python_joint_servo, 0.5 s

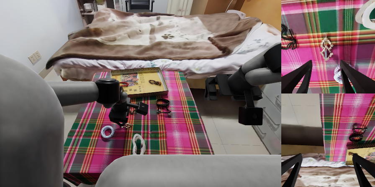R joints 49 97 99 -141 18 -51 -89, 348 -200 216, 32 -1 -95, 2 100 -1, 89. L joints -55 61 -78 -132 -10 55 -58, 369 144 51, 0 -1 -100, -99 11 0, 49. Torso joints 320. Base. Camera 64 62 528, 70 1 -72, 0 -100 -1
right.servo_j([0.861, 1.701, 1.724, -2.454, 0.310, -0.896, -1.554])
right.gripper.move(0.089)
left.servo_j([-0.959, 1.070, -1.361, -2.312, -0.171, 0.967, -1.011])
left.gripper.move(0.049)
torso.move(0.320)
base.move(0.000, 0.000, 0.000)

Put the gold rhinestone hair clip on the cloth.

left.servo_j([-0.940, 1.069, -1.370, -2.275, -0.206, 0.915, -1.006])
left.gripper.move(0.050)
